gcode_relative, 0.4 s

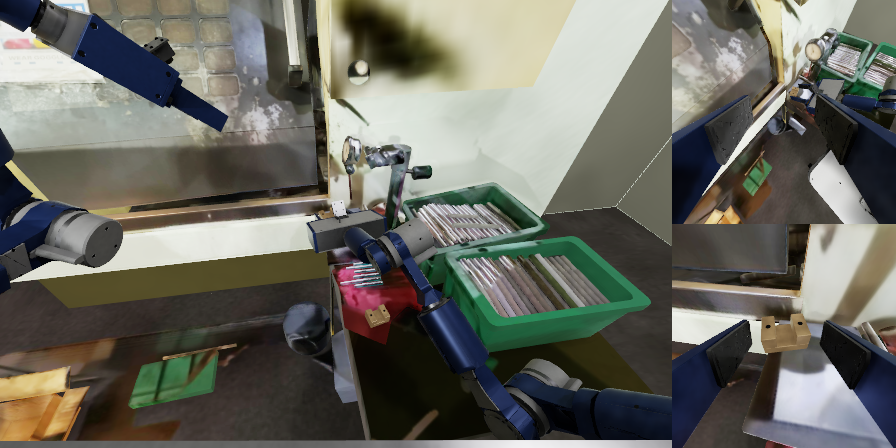R 682 11 117, 86 26 -43, 29 -96 1, 68. L 558 198 424, 53 -47 -71, -67 -74 0, 59. Base. Head 0 41. Camera 115 -3 588, 75 0 -66, 0 -100 0

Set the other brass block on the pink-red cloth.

T1 G91 G1 X7.3 Y2.3 Z-4.1 A0.0 B0.0 C0.0 S66.7
T2 G91 G1 X0.0 Y0.0 Z0.0 A0.0 B0.0 C0.0 S58.0
